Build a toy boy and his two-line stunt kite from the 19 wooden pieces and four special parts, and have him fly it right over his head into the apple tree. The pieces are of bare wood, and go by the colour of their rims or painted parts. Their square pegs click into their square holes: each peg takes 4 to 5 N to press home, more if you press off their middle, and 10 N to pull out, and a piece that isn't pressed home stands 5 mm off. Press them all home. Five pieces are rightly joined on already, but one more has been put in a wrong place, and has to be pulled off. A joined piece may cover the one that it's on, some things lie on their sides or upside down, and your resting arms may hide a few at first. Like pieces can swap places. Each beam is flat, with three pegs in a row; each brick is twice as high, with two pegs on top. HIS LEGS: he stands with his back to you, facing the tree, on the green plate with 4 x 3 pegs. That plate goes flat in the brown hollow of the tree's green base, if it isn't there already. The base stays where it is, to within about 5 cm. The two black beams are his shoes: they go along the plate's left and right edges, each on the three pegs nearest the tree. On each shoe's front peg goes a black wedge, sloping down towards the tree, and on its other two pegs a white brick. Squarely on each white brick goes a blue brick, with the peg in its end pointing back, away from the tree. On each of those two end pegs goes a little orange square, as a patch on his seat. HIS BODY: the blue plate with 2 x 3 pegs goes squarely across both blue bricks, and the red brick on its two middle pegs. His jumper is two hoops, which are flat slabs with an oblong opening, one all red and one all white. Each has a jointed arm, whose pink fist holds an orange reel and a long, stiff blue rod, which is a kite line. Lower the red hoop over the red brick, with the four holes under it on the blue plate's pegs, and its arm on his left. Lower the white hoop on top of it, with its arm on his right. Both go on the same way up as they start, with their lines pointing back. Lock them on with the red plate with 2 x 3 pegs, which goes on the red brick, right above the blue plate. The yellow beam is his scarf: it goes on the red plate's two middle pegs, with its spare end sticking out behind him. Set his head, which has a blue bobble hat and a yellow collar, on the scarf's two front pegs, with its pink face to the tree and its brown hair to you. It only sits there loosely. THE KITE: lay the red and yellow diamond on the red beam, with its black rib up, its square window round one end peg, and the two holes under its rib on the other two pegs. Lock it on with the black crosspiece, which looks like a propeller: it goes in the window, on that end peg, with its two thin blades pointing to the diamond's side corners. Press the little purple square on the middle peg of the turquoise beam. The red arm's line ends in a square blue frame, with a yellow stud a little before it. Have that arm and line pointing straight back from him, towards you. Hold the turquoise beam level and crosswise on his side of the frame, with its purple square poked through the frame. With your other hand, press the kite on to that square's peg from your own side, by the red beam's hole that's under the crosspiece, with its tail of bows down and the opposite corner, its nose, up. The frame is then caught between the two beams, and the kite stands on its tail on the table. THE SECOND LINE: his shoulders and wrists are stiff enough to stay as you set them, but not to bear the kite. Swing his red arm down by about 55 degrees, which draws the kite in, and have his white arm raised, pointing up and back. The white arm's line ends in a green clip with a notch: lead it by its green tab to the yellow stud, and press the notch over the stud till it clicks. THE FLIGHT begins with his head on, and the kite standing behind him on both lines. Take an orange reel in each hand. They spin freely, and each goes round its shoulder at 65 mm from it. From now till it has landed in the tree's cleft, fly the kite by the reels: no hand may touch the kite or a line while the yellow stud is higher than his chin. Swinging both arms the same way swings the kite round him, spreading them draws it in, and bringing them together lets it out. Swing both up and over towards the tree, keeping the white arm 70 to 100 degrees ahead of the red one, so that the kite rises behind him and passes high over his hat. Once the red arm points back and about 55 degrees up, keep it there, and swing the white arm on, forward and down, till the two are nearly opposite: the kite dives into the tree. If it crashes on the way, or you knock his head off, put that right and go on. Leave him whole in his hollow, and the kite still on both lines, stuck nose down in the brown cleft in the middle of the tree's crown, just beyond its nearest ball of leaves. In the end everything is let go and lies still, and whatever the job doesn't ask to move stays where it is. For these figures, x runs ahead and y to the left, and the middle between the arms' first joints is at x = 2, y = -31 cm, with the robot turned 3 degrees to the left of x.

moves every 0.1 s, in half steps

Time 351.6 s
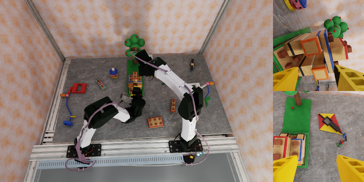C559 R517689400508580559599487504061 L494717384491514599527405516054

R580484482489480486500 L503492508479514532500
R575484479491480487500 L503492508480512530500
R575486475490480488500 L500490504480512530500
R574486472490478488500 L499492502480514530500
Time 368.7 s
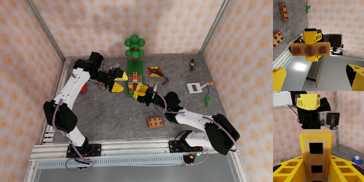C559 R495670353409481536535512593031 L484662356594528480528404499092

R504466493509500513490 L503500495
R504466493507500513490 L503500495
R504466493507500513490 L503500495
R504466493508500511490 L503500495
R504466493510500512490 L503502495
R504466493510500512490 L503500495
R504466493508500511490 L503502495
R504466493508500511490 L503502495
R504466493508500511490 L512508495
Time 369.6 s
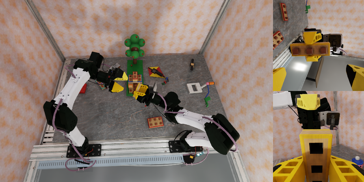C559 R495670353409481536535512593031 L484662356594527480528404499092

R504466493510500512490 L520514492495500497500
R504466493508500511490 L527522491496500496500
R504468493508500511490 L528520489496500494500
R504470493508500511490 L526506493502498492500
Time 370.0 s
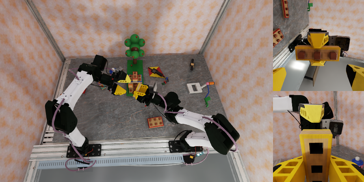C559 R495670353409480536534511593031 L487668355594527478528404505092

R504470493508500511490 L523496494504498491500
R504470493508500511490 L519494494506498492500
R503472495506500510490 L513490496505500494500
R503474495506500510490 L512492495505500494500
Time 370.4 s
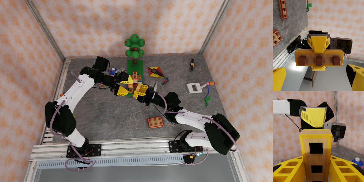C559 R495669353409479536534511593031 L490669355594525478527404505092

R503474495506500510490 L513496493504500496500
R501474494507500508490 L514502489503500495500
R501476494507500508490 L514500489503498495500
R501476494507500508490 L509494491504498496500
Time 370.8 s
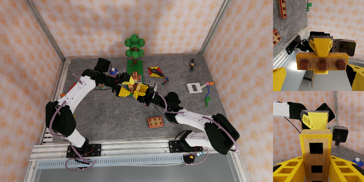C559 R495669353409479536534511593031 L492671355595524478526404506092

R503476495507500508490 L505488494507498495500
R503476495507500508490 L501486494507498495500
R503476495507500508490 L500490491506500496500
R503476495507500508490 L500490491506500496500
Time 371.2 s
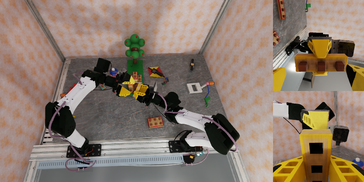C559 R495669353409479536534511593031 L492670355595523479525403506092

R503476495507500508490 L500490491505500498500
R503478495505500507490 L500490491505500498500
R502484496504500506490 L500490491505500498500
R501488498 L500490491505500498500
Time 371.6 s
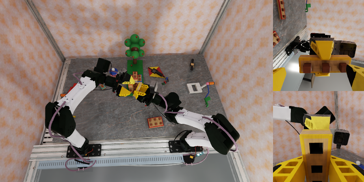C559 R495667352410476535534510594031 L493670355595523479525403506092

R501490498 L500490491505500498500
R500494500 L500492491
R500496500 L501494494
R500494500
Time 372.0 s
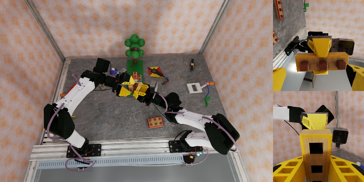C559 R495667352410475535533509594031 L492668354595523479524403503092

R500496500 L499506502
R500496500 L499506502
R501496503 L499506502
R501496503 L499506502
R501496503 L499506502
R501496503 L499508502
R501496503 L499506502
R501496503 L499506502
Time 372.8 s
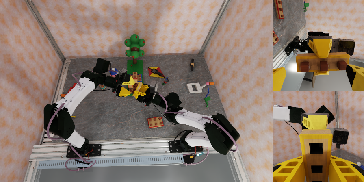C559 R495666352410475535533510594031 L492669354595523479524403503092

R501496503
R501496503
R501496503 L501496498502496501500
R501496503 L502488496505494503500
R501496503 L503478495507494504500
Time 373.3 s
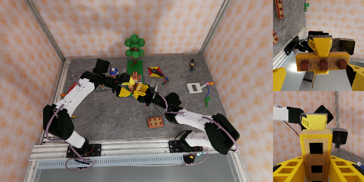C559 R495666352410475535533510594031 L492668353595523479524403504092

R501496503 L503472495511492505500
R501496503 L503482499508492506500
L502488505506494505500
L503494508504494504500
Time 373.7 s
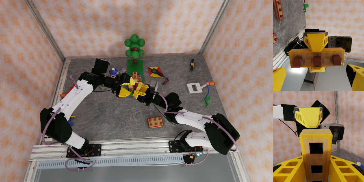C559 R495666352410475535534510594031 L493666351595525481525403502092

L502496510503496504500
L503494508
L503494508
L503494508
L503494508
L503494508
L503494508
L503494508
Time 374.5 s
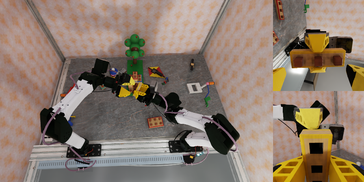C559 R495666352410475535534510594031 L493666352595525482526403502092

L503492508
L502494505
hold
L501504503
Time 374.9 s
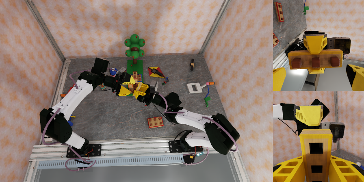C559 R495666352410475535534510594031 L493665352595526483526403500092

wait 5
L506504501499498502500
L513504500500498504500
L515504501
L516502504503498504500
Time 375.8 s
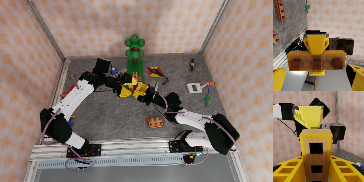C559 R495666352410475535534510594031 L494666351594528483529404502092

L517502506505496503500
L516500508507496504500
L512500508506496501500
L506498510507496499500
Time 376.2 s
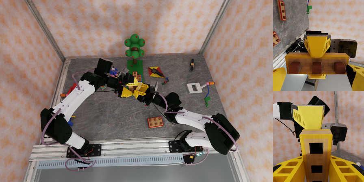C559 R495666352410474535534510594031 L496666351594530484531405502092

L504498511505498498500
L503498508505498498500
L504498506505500498500
L504498506505500498500
L502498505505500498500
L502498505505500498500
L502498505505500498500
L502498505505500498500
L502498505505500498500
L502498505505500498500
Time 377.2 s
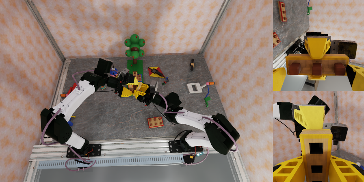C559 R495666352410474535534510594031 L496666352594530485531405502092

L502498505505500498500
L502498505
hold
hold
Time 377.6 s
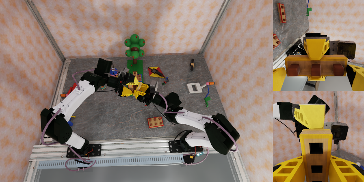C559 R495666352410474535534510594031 L497666352594530485530405500092

hold
L502500501503500499460
L502500501503500499460
L500500500501500498460
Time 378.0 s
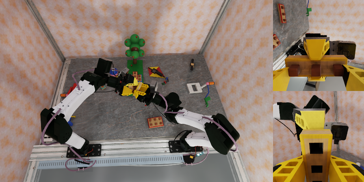C559 R495666352410474535534510594031 L497666352594530486530405500076

L500502500500500500460
L500500500500500500460
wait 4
R501502498500500500518
R501502498500500500518
